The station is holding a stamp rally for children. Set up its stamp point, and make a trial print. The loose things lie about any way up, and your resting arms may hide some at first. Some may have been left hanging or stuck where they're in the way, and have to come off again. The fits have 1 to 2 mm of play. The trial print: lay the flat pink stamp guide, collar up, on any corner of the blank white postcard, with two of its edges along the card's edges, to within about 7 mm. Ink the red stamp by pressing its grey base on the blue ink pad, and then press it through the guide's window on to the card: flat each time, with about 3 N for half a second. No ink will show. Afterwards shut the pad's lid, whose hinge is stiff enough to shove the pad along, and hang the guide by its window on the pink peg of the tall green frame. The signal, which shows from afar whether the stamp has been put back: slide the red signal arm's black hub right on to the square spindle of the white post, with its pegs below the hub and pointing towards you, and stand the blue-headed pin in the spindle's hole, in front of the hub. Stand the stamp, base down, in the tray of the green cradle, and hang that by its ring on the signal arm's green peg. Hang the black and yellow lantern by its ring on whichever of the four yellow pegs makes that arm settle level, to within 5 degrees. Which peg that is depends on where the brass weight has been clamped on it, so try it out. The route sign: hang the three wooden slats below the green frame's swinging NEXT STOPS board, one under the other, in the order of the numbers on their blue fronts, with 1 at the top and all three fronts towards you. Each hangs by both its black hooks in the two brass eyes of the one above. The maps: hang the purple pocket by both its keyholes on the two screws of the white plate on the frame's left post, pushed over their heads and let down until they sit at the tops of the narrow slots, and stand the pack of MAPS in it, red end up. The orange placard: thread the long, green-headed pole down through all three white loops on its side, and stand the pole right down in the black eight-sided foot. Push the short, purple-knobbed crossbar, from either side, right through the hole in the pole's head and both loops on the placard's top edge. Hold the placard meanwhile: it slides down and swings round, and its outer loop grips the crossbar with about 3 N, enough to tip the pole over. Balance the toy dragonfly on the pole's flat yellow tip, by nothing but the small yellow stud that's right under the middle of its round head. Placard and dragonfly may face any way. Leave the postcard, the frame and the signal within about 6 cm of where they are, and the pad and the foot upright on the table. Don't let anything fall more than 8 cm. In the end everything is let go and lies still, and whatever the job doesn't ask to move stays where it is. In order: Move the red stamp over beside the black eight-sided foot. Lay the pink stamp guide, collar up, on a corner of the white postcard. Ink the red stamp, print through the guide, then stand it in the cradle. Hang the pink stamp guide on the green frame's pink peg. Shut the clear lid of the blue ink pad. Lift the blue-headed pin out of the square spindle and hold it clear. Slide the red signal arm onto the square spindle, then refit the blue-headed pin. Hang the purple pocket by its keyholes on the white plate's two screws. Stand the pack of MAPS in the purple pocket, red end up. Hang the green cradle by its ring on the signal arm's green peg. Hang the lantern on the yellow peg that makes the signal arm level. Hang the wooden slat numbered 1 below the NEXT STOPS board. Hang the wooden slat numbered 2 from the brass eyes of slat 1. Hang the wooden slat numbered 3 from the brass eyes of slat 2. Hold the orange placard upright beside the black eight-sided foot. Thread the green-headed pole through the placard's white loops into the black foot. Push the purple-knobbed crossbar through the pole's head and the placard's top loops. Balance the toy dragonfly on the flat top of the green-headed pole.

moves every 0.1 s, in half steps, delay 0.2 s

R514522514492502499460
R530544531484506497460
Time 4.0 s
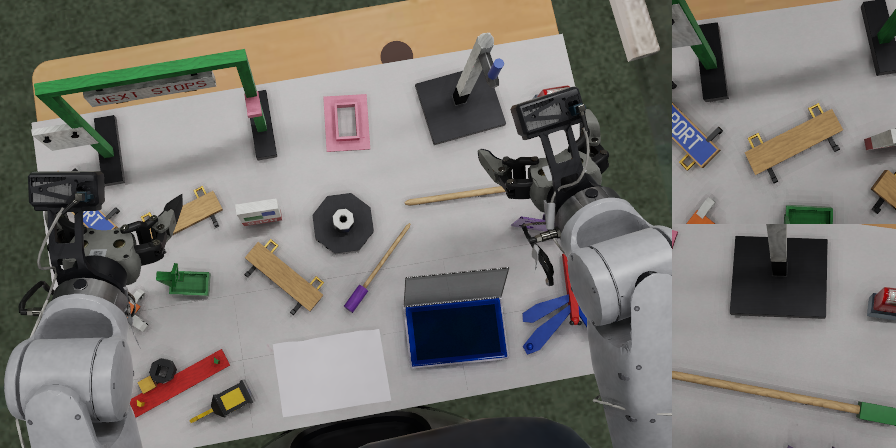C580 R557741321477562575595499531121e589732203 L439732301500559581600498502121e449728178

R538552540482508497468
R524528526490506498488
R524528526490504498500
R531542533488504498500
R540552541486506496500
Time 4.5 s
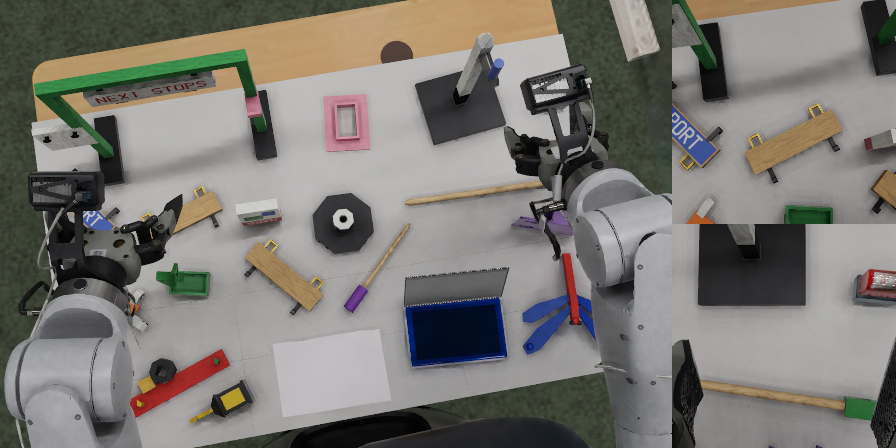C580 R563751327480570569596501527077e589732210 L439732301500559581600498502121e449728178

R524530526492504497500
R524528526492504499500
R531542533488504498500
R537548536486506498500
R524528526492504499500
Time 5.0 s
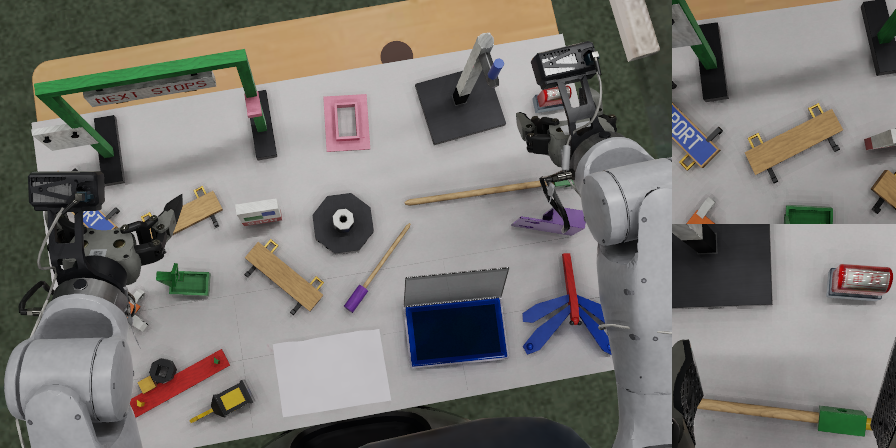C580 R570761334484577562597501523077e589731219 L439732301500559581600498502121e449728178

R521522524492504499500e511490530
R519524521492504499500e513488532
R519522519492504497500
R516518517492502499500
R512514514494502499500
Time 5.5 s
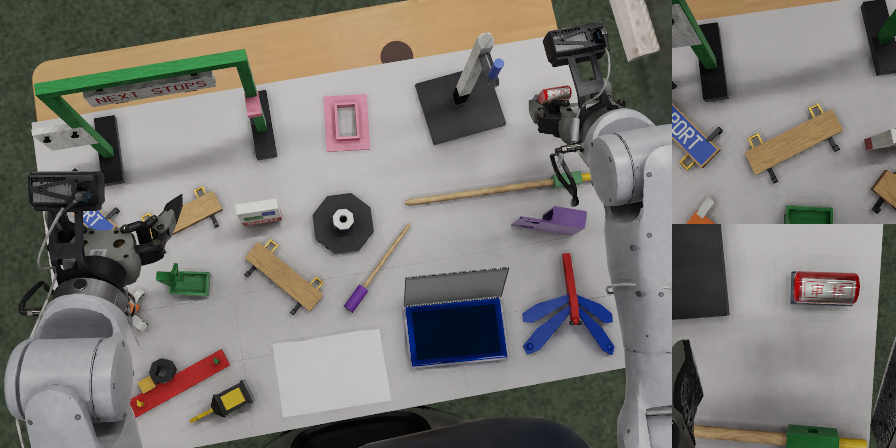C580 R576770340488582556598502519077e591729227 L439732301500559581600498502121e449728178

R510510512
R509510509496502499500
R509508507
R507508507496500497500
R507510507
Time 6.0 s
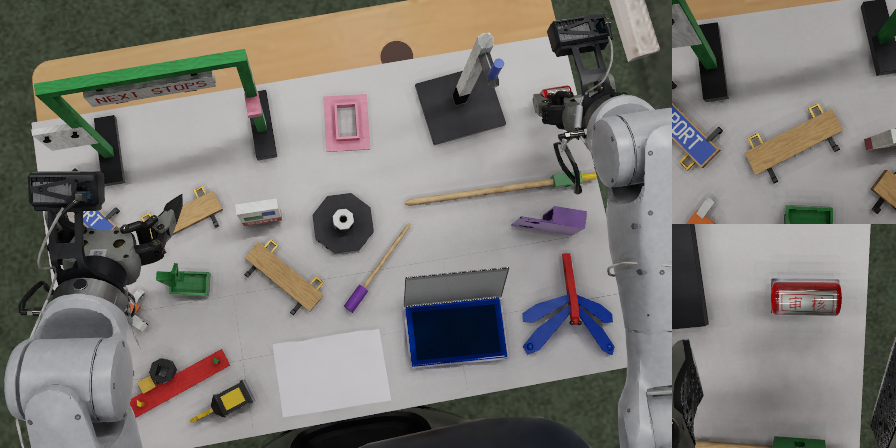C580 R578773343489585552598502517077e591727231 L439732301500559581600498502121e449728178

R507506507498502500500
R505500505
hold
hold
hold
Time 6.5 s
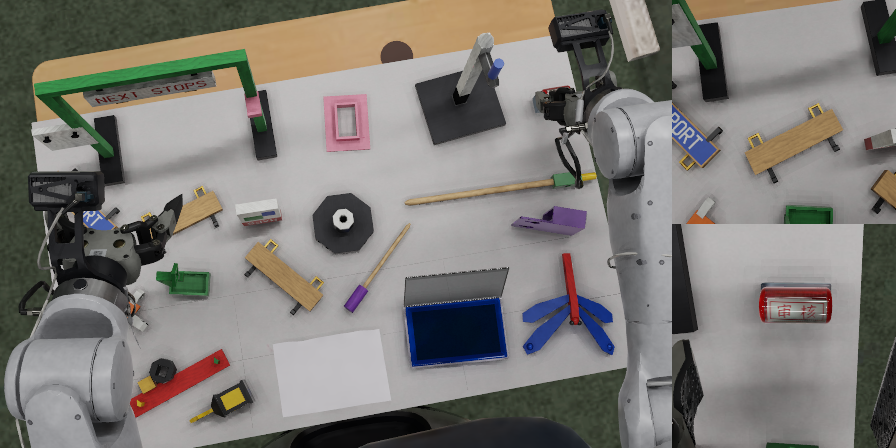C580 R579775344490586551599502517077e590727234 L439732301500559581600498502121e449728178

hold
R502524500496500501487
R502544498496500501487
R500542498496500501492
R495534503
R492526511
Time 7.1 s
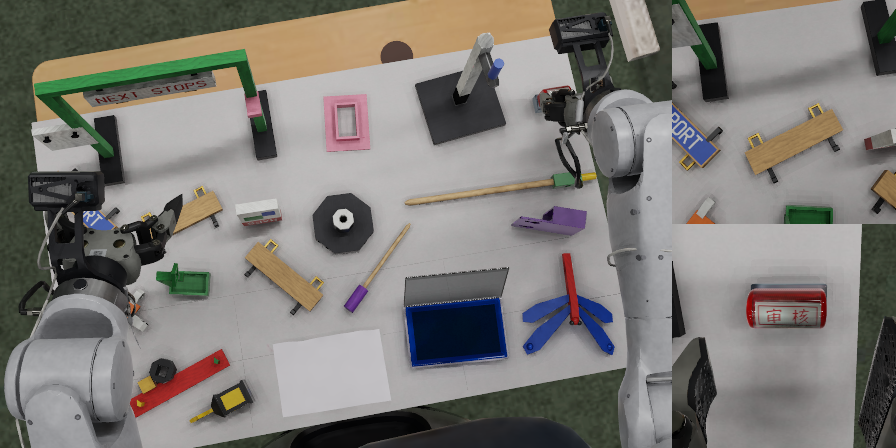C580 R580780344490587549599503516065e590726234 L439732301500559581600498502121e449728178

R492520511
R493516509
R494514509
R494512509
R495510507
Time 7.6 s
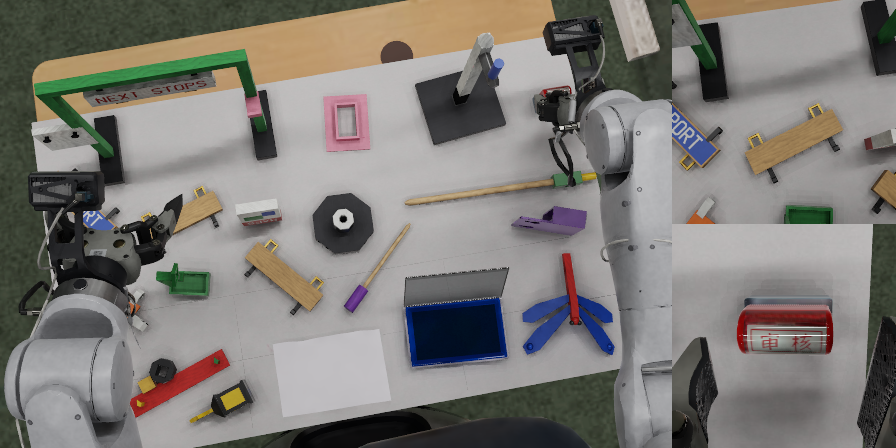C580 R580785346490587548599503516064e589726236 L439732301500559581600498502121e449728178

R493510505
R493510505
R495508505
R495502503
R496500501
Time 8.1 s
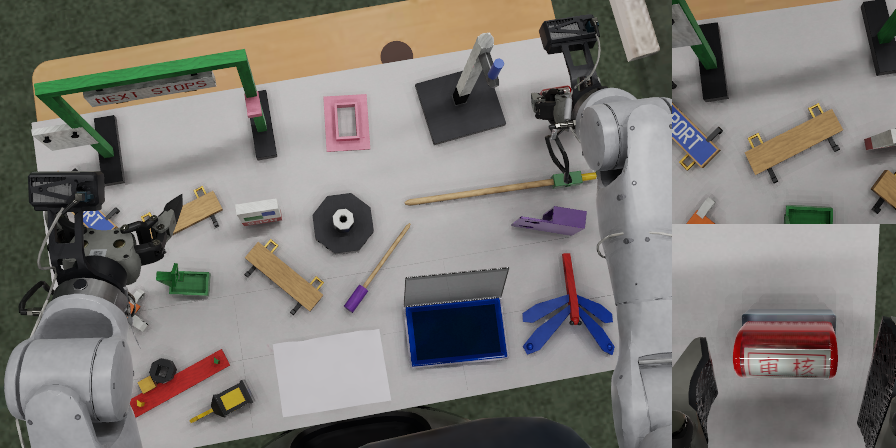C580 R580788347490587548599503516064e588725238 L439732301500559581600498502121e449728178

R496500501
R496500501
R496500501
hold
hold
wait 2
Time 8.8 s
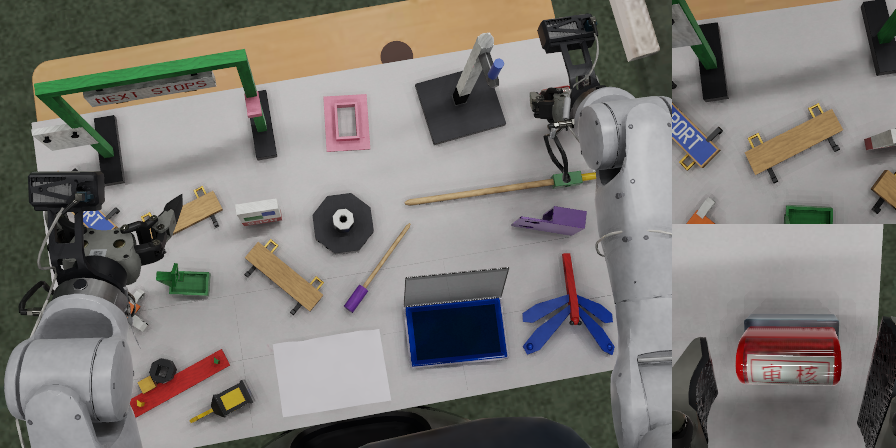C580 R579789348489587548599503516064e588725239 L439732301500559581600498502121e449728178

R500500500500500500460
R500500500500500500460
R500500500500500500469
R500500498500500500478
R500500498500500500478
R500500500500500500478
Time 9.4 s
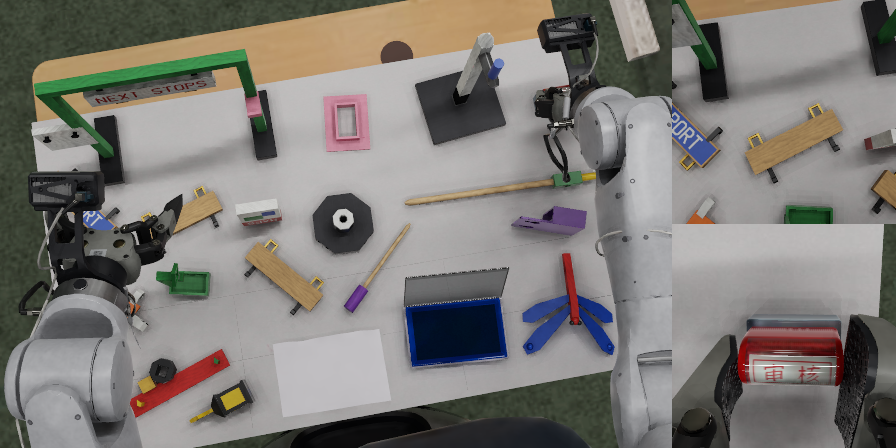C580 R579789348489587548599503516042e588725239 L439732301500559581600498502121e449728178

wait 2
R500492500
R500482500
R502464502
R502452502
R489460478505508505490
R475474452509514509490
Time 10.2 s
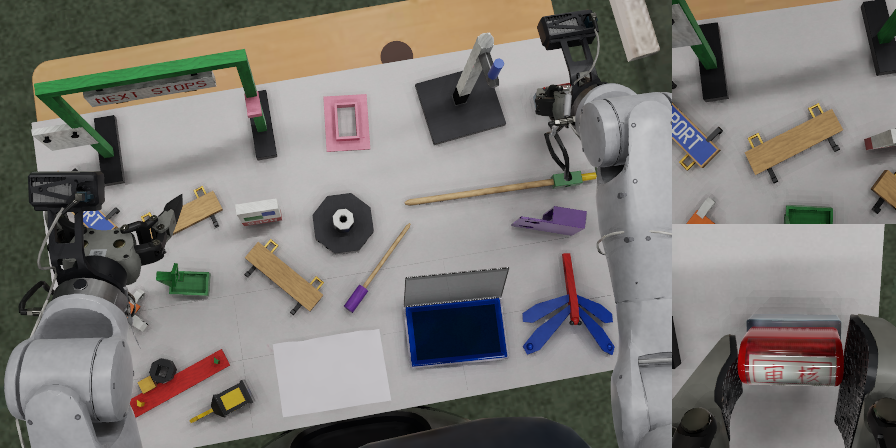C580 R578785347489587548598503517042e588725239 L439732301500559581600498502121e449728178

R468494436506512511490
R461494439506512513490
R457490441506512513490
R456490446506512511490
R453494450507512509490
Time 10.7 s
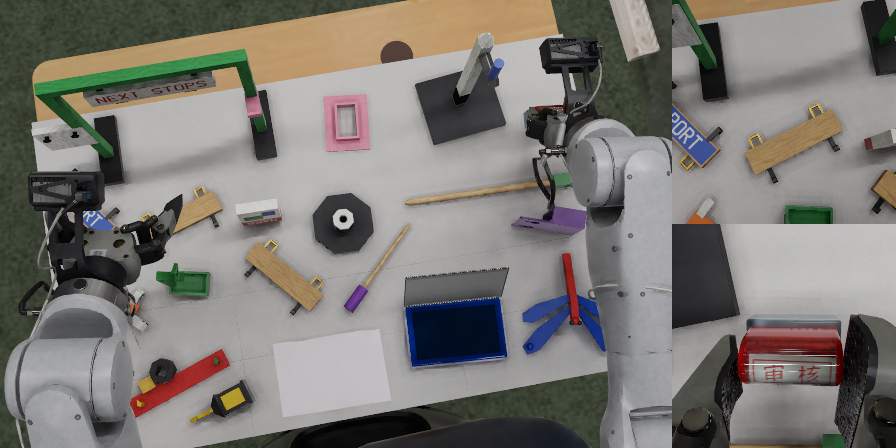C580 R572778337488583554599510506042e586731224 L439732301500559581600498502121e449728178

R447492451507512509490
R445494453504510511490
R440494458505510509490
R438496460503510507490
R435496463503508509490
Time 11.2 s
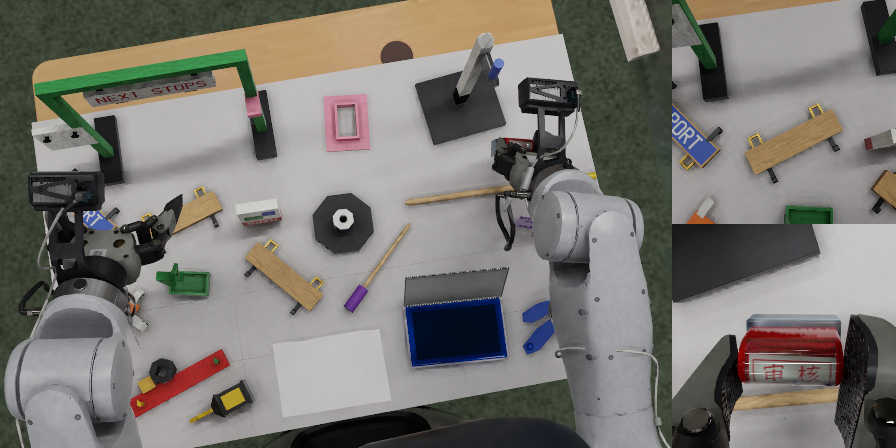C580 R561776326487579560598518497042e579733210 L439732301500559581600498502121e449728178

R434498471501508506490
R429500475499508504490
R428500479499506504490
R430504485498504502490
R427508490496504497490
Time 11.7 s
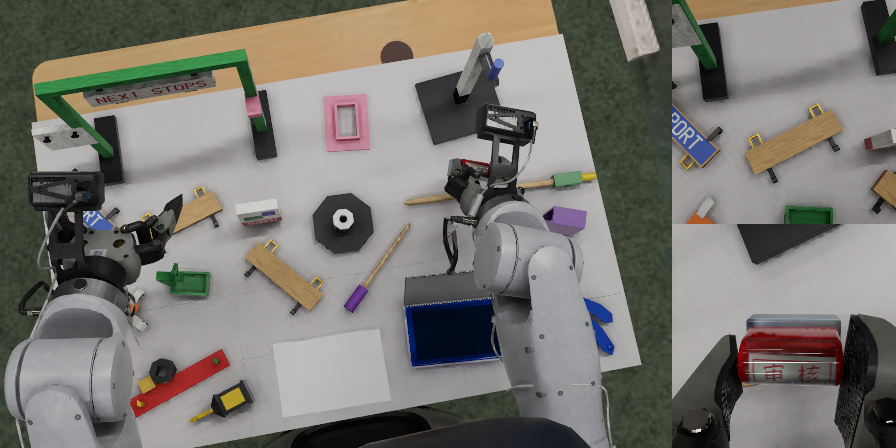C580 R544775318490577563597522488042e569733202 L439732301500559581600498502121e449728178

R428506497
R438508506493498493490
R453514513490498488490e490498553
R459510518493496491490e497498554
R471508518495496491490
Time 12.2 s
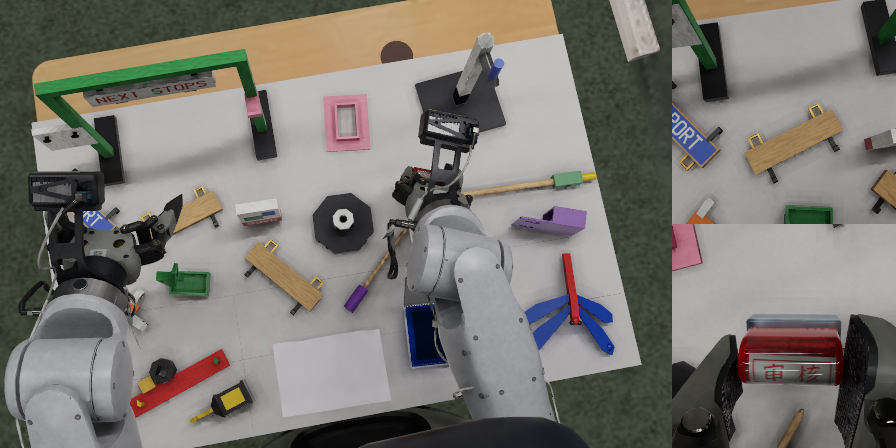C580 R529778316495581559597517485042e561732205 L439732301500559581600498502121e449728178

R482508511495498491490
R488508512495496491490
R494510511493496491490
R500508514493496493490e509498534
R498506514495496493490e509498534
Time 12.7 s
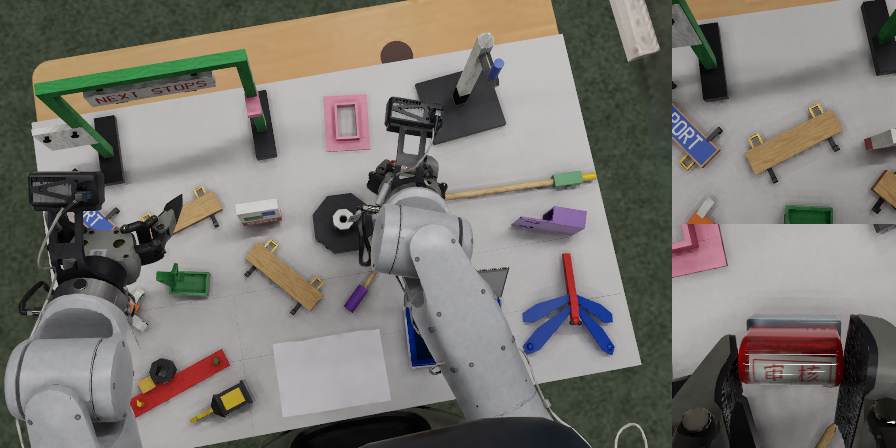C580 R524781319500584554599509487042e559731214 L439732301500559581600498502121e449728178

R504506515497496491490
R502508512495496491490
R502506511495498493490
R501502506
hold
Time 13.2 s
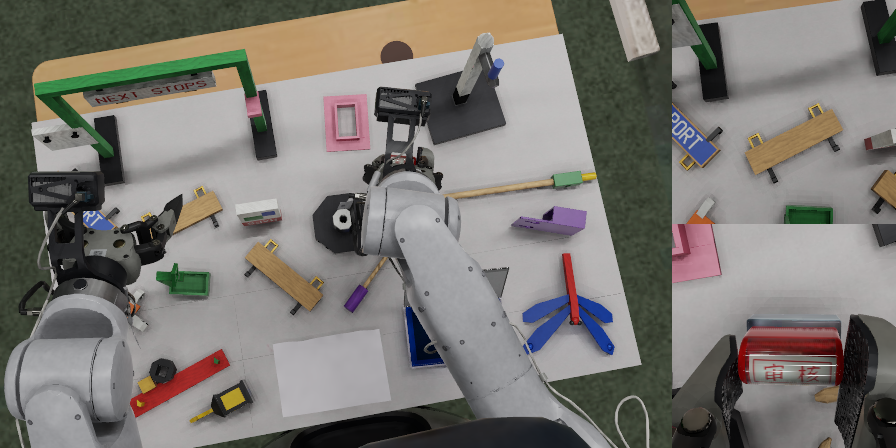C580 R523783322504586550599502490042e559730221 L439732301500559581600498502121e449728178

hold
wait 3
R500508500
R500514500
R500518500
R500516500
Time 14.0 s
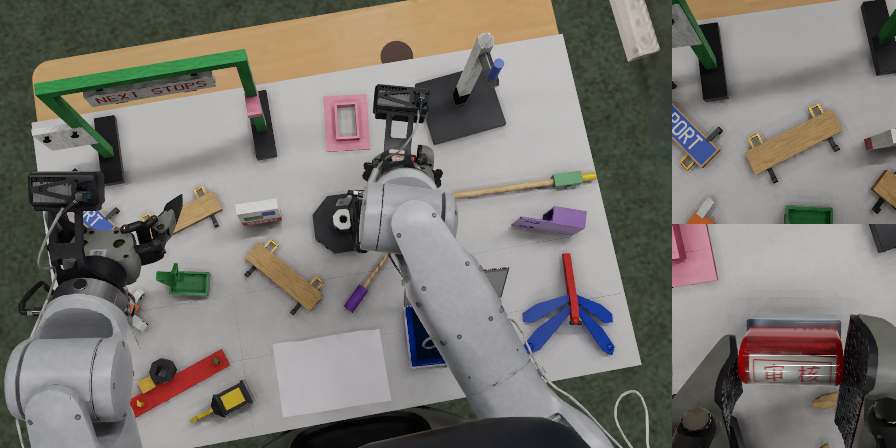C580 R523784322505587550600500490042e559730222 L439732301500559581600498502121e449728178

R500512500
R500512500
R500514500
R500514498
R500508498500500500516
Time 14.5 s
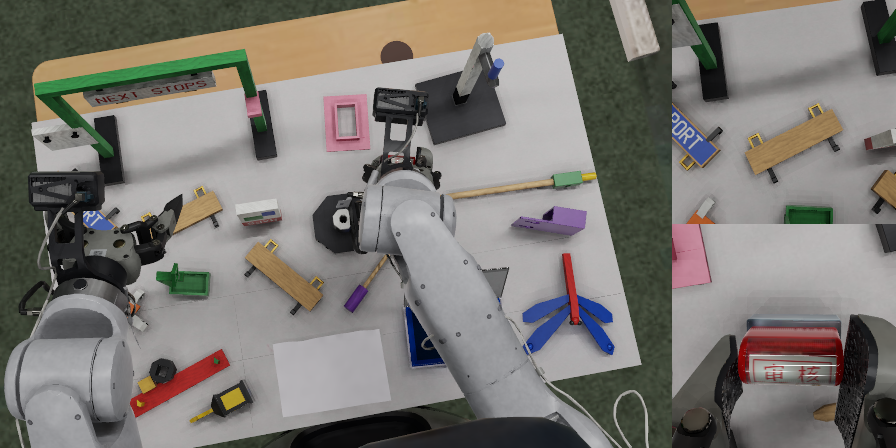C580 R523787322505587550599500490042e559730222 L439732301500559581600498502121e449728178

R498502498500500500516
R498500500500500500513
hold
hold
hold
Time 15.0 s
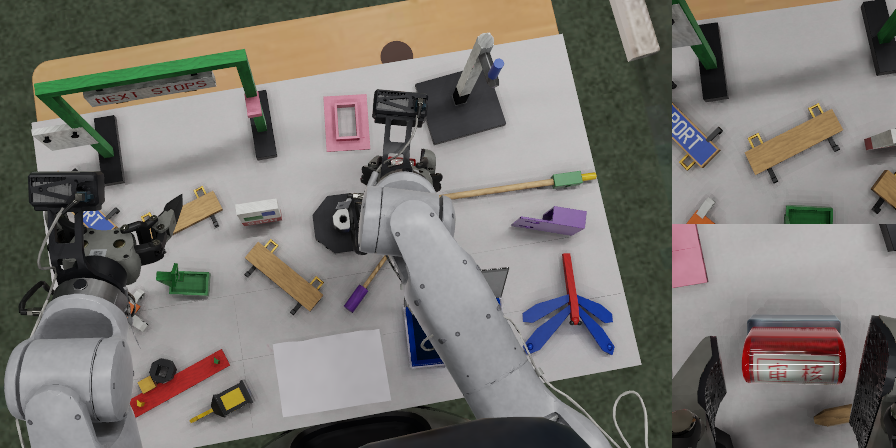C580 R523788322505587550599500490057e559730222 L439732301500559581600498502121e449728178

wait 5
R501494496
R499486492
R499474484
R499468480
R500460476502500500509
R500452472502500500509
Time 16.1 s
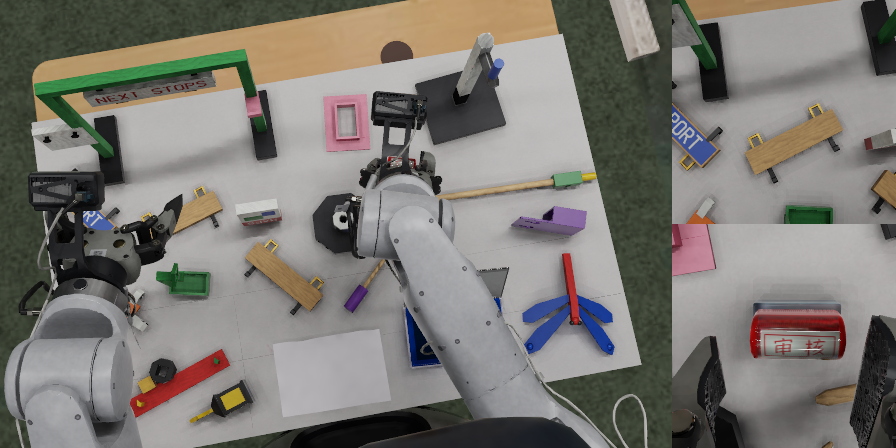C580 R523784320505587550600500490057e559730221 L439732301500559581600498502121e449728178

R499470480500500500505
R501492494
R503504496
R502502498
R502502498
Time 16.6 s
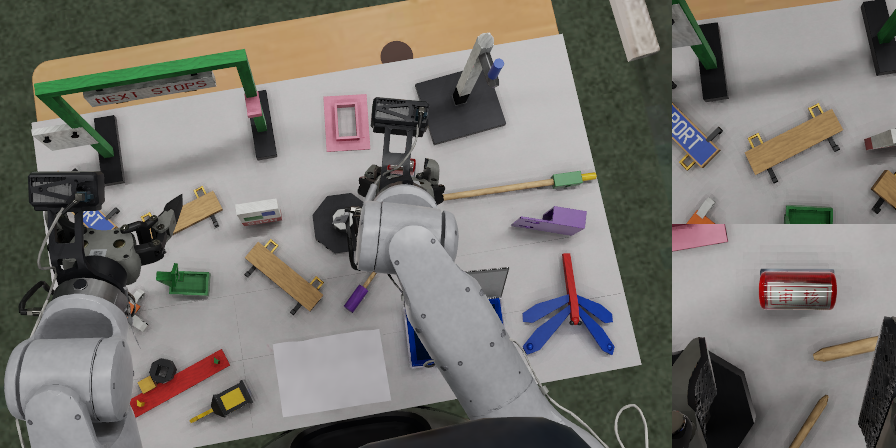C580 R523777316505586550599501490065e560731218 L439732301500559581600498502121e449728178

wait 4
R480502521500494500511
R459502544500490500511
R459494544502490500506
R459494544502492500500
R459500544500492500500
R459500542500492502500
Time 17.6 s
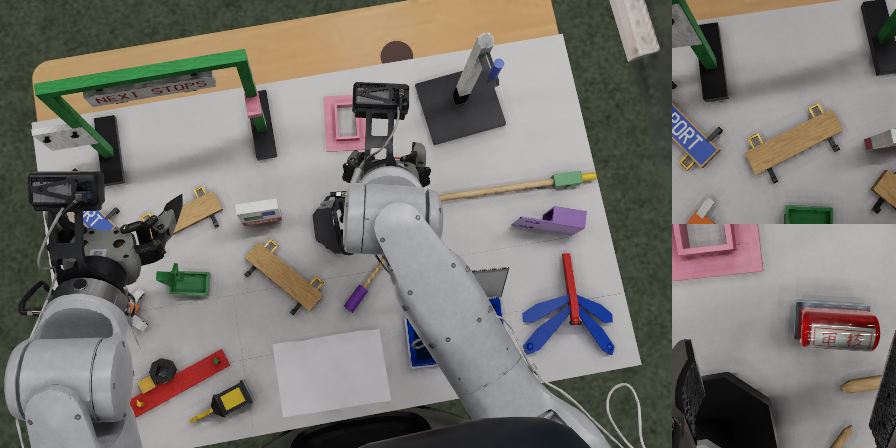C580 R517778323502586550600500496076e557729225 L439732301500559581600498502121e449728178

R476496527
R480500521500496500500e503488531
R478504521e505486535
R486502526502496498500
R489500520502496500500
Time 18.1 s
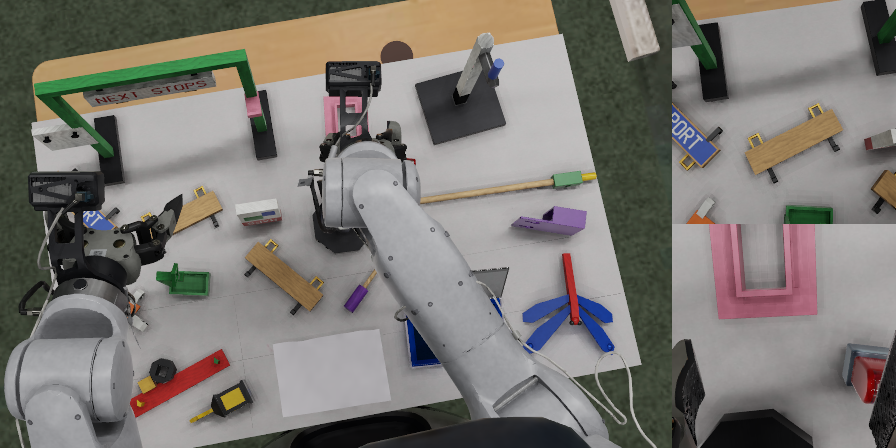C580 R509779330499587550600501501076e554725233 L439732301500559581600498502121e449728178

R488500514500496500500
R486500512
R486500512500496500500
R486500512e503490519
R486500512e505490521
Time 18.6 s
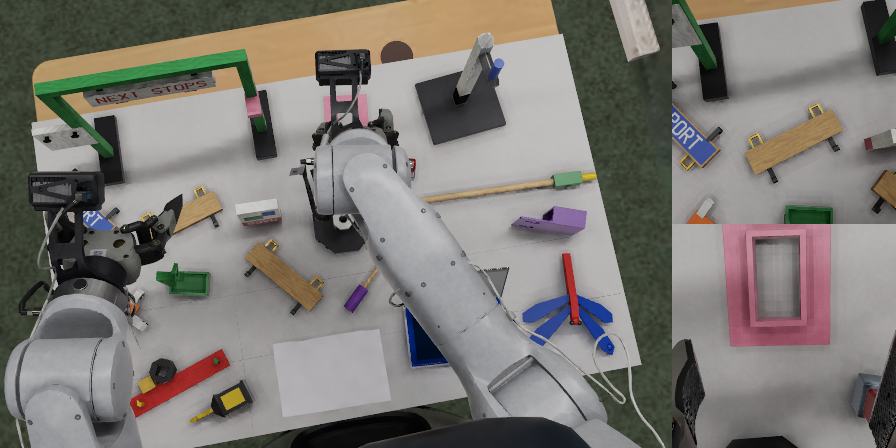C580 R507780334499587550600500504076e553722238 L439732301500559581600498502121e449728178

R496498512
R501498506
hold
hold
hold
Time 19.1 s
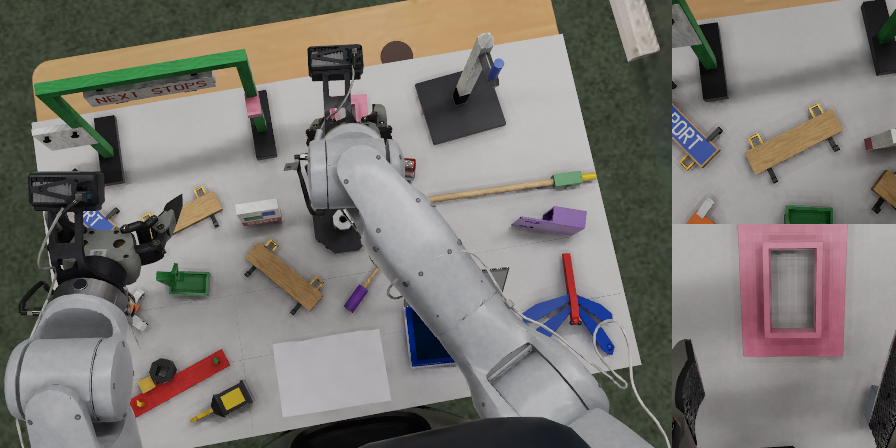C580 R505781335498587550600500505076e553721241 L439732301500559581600498502121e449728178

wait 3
R500524500500498500482
R500542498500498502482
R501546492498500502489
R498536500
R497528508
R496520510
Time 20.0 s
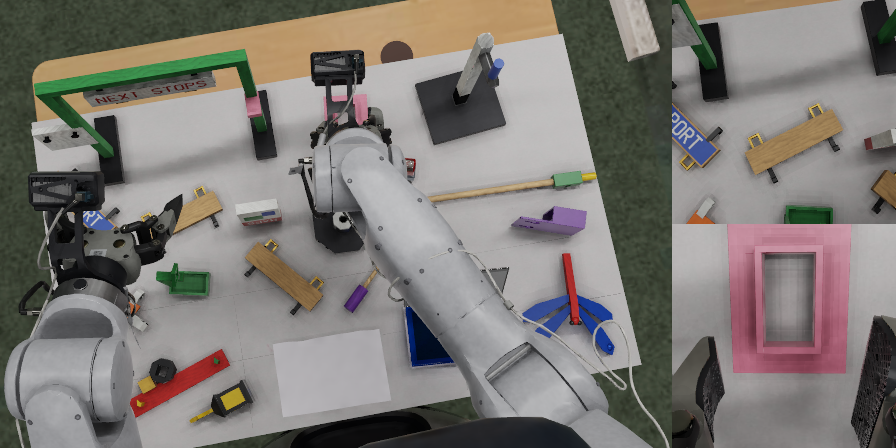C580 R505787336497586550600500505058e553720241 L439732301500559581600498502121e449728178

R497514508
R495512505e501490516
R497512506e501490518
R505508509
R503510507
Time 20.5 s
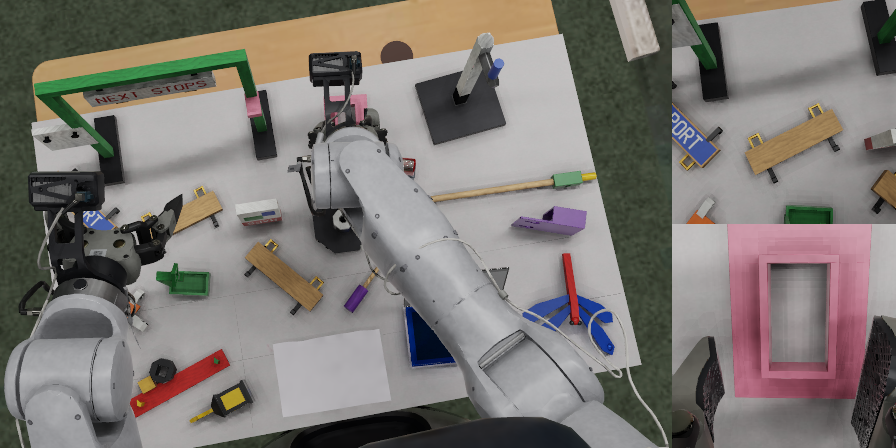C580 R504792337496587550600502505058e551718244 L439732301500559581600498502121e449728178

R499510508
R495508503
R496502499
R496500497
hold
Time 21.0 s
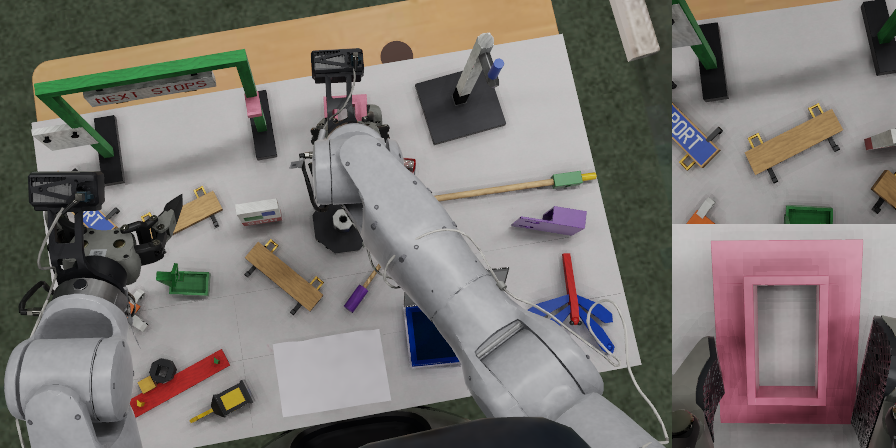C580 R505795339497587550600500505058e550716246 L439732301500559581600498502121e449728178

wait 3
R498500500500500500460
R500500500500500500460
R500500500500500500469
R502500500500500500480
R502500500500500500480
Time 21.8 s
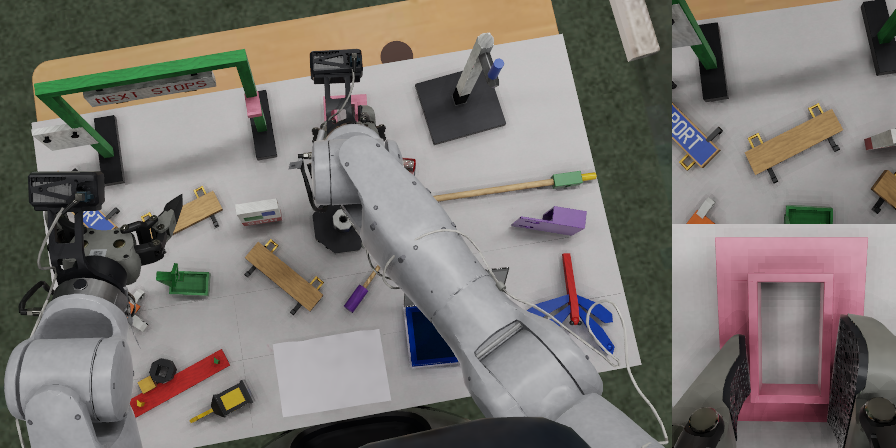C580 R505794339497587550600501505035e550716246 L439732301500559581600498502121e449728178

R502500502500500500480
hold
R500490500
R498482500
R498466500
R500454500
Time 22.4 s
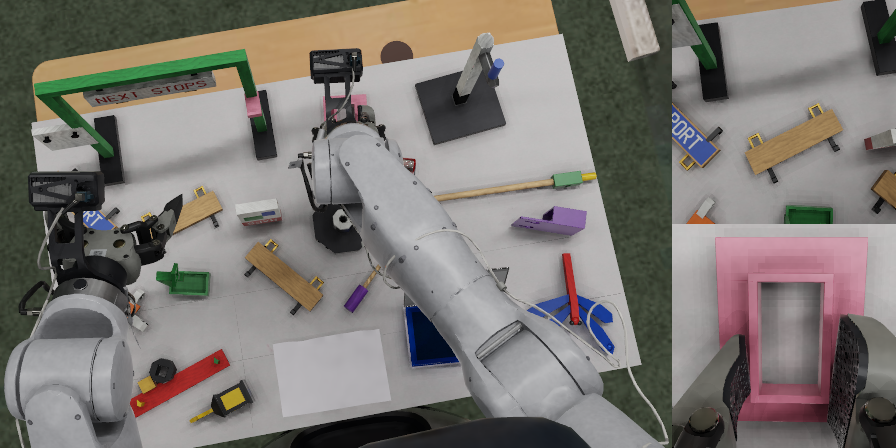C580 R504793339496587550600501505035e551717245 L439732301500559581600498502121e449728178

R499450484502484500490
R499452465502468500490
R506462450502462500490
R509464445500464498490
R508470438500464498490
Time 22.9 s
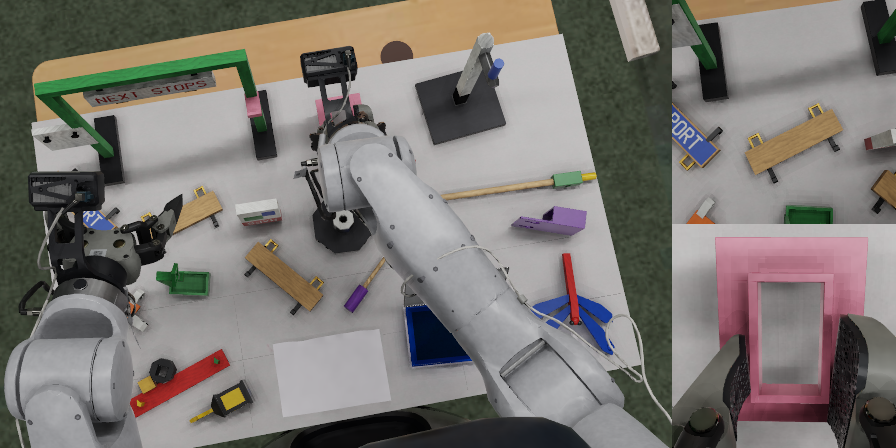C580 R503782334488587548598502521035e559722242 L439732301500559581600498502121e449728178

R506472436502462500490e569520476
R507478432500464500490e569516476
R509482431500464498490
R505490456500478500490
R507494455500478500490
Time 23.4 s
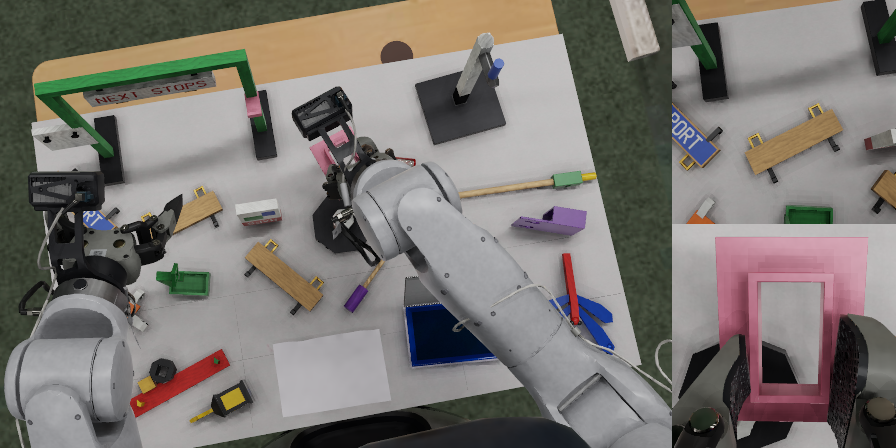C580 R504774318473587542585502552035e574728235 L439732301500559581600498502121e449728178

R504492438500470500490
R504496452500478498490
R506500450500478498490
R504498436500470500490
R504502448498478500490e543494495
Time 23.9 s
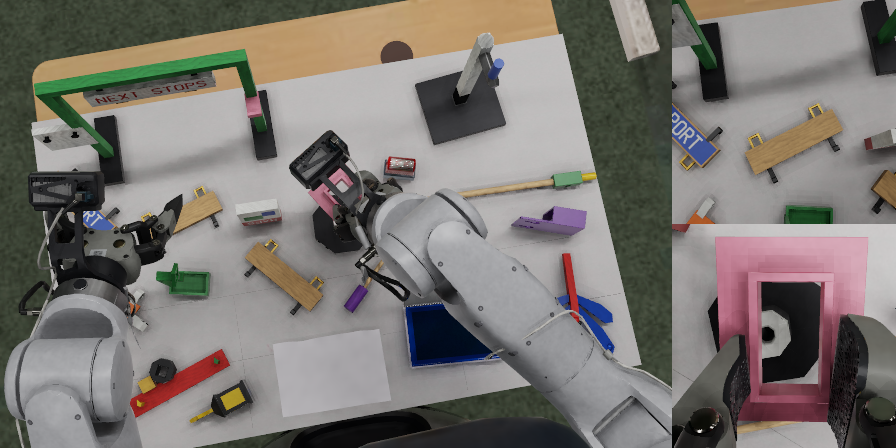C580 R504772306466587536574501568035e583729231 L439732301500559581600498502121e449728178

R506506448498478498490e543492499
R505504440502470498490
R504504452500478500490
R504510448498478500490
R504512438500470500490
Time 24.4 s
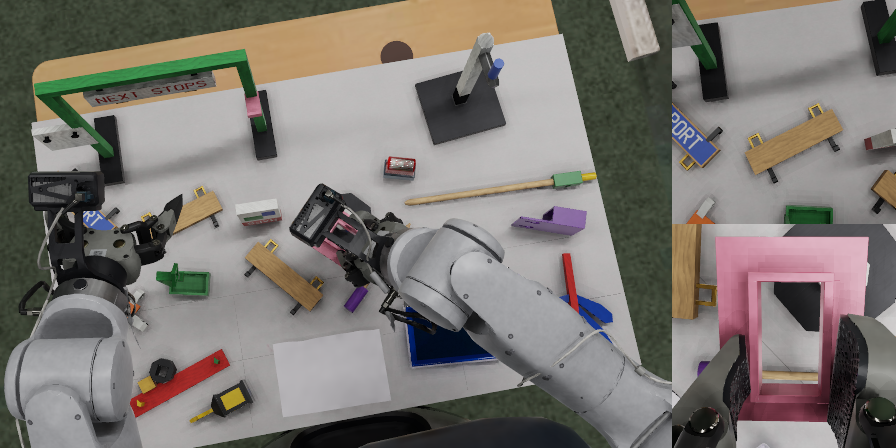C580 R504772291458587525554502584035e593728228 L439732301500559581600498502121e449728178

R504512450500476500490e535488499
R506514450500476500490e534488503
R505518442500470498490
R503516456498478498490
R503520454498476500490
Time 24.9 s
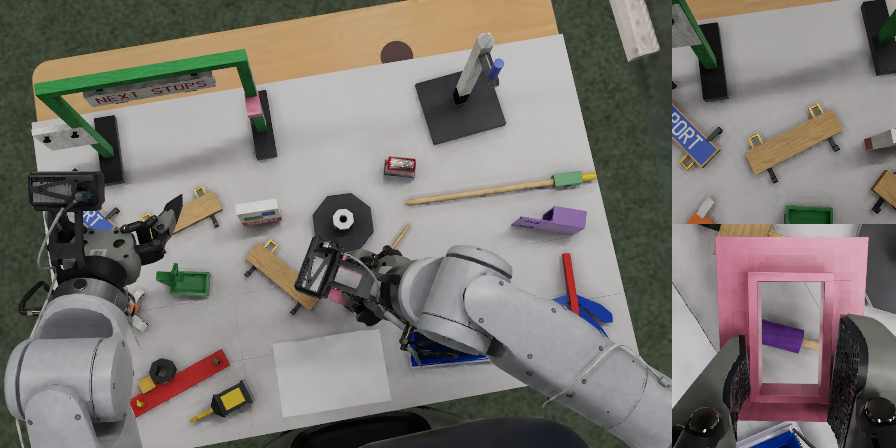C580 R505775277453587515533502594035e601726226 L439732301500559581600498502121e449728178

R503524444500468500490
R505522458500480500490
R503522466500482500490
R502524464500478500490
R504526464498478498490
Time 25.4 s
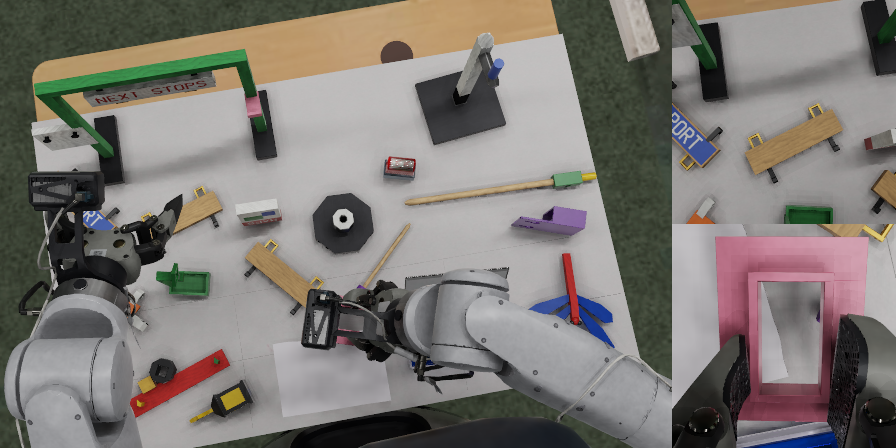C580 R505780266451587504512502599035e605725225 L439732301500559581600498502121e449728178

R503516480498486498490
R502514488500490500490
R500516486500488502490
R503518484500488500490
R504514490500492498490
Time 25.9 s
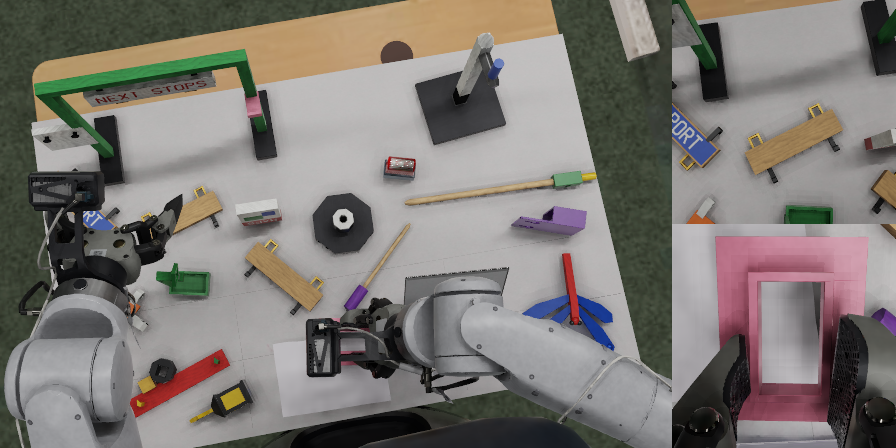C580 R505784259451587496496503600035e606724226 L439732301500559581600498502121e449728178

R501512492500492500490
R501512492500492500490
R502512490500492500490
R502510490500492500490
R503506496
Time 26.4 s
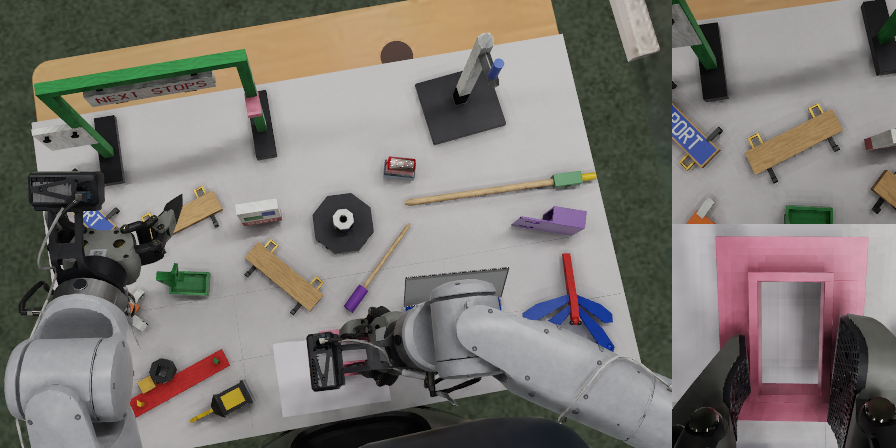C580 R505788256451587492488503599035e606724226 L439732301500559581600498502121e449728178

hold
hold
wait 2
R500500498504498503490
R501500496505496505490
R501508492
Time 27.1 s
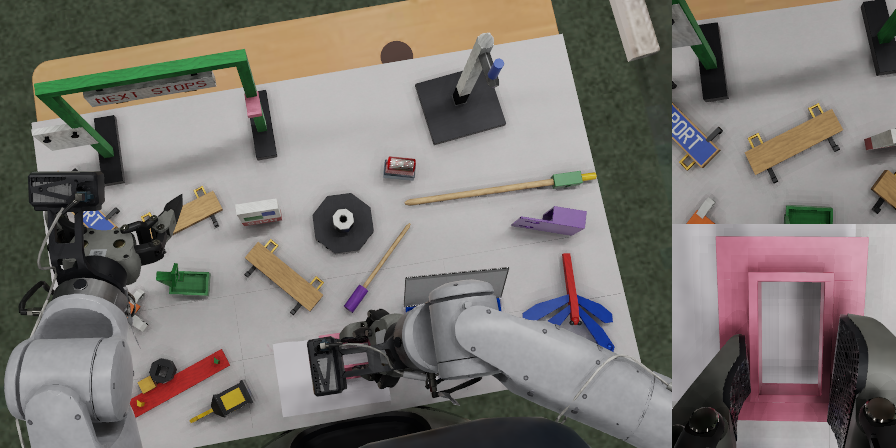C580 R505789255451587491485502599035e607724226 L439732301500559581600498502121e449728178

R501516496
R500512498
R498510498
R496510499
R498510498
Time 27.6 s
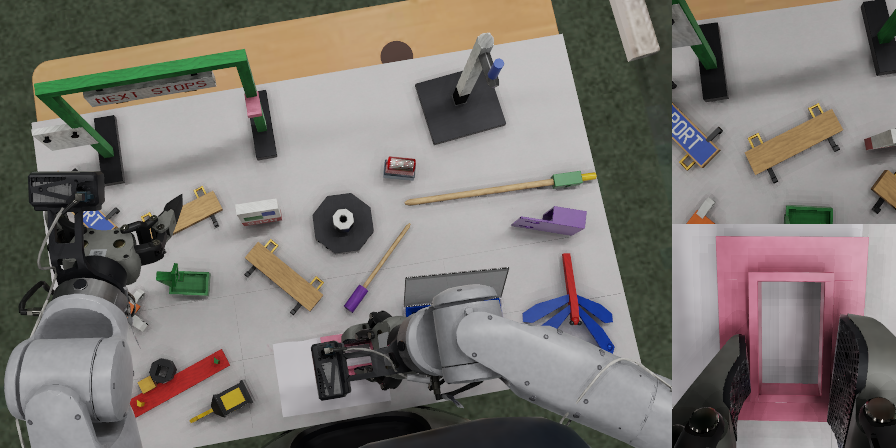C580 R506791255450586492484500599035e608723226 L439732301500559581600498502121e449728178

R498510498
R496512497
R496512497
R496504497500500500518
R496500497500500500518
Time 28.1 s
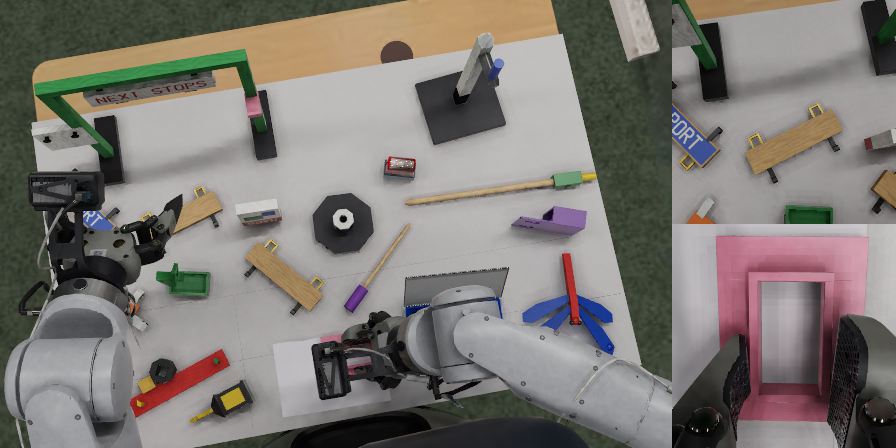C580 R506794255450586492484500599035e607724225 L439732301500559581600498502121e449728178

R496500499500500500514
hold
hold
hold
hold
